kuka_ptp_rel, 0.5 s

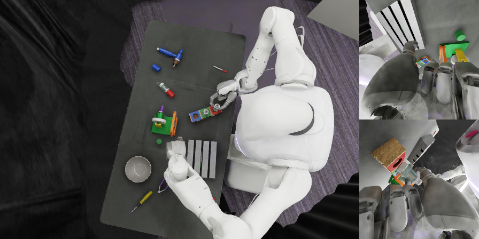R joints 48 -72 -20 118 -72 -60 15, 247 -126 78, 25 82 -51, -96 29 0, 26, tips -50 -72 198, -49 -107 196, -28 -72 101, -7 -73 95, 13 -82 86. L joints 125 -49 -44 100 -107 3 32, 405 140 169, 1 1 -100, 48 -88 0, 67, tips -56 53 199, -54 133 198, -26 75 101, -7 77 96, 12 80 85. Camera 393 244 1402, 3 -20 -98, -99 -14 0

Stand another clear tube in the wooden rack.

R: PTP_REL {A1 -3.19, A2 1.44, A3 2.72, A4 -2.09, A5 -1.80, A6 -0.02, A7 -1.13}
R: GRIP(12.2)
R: SET_thumb({thumb_x 0.5, thumb_y -0.9, thumb_z -0.3})
L: GRIP(70.1)
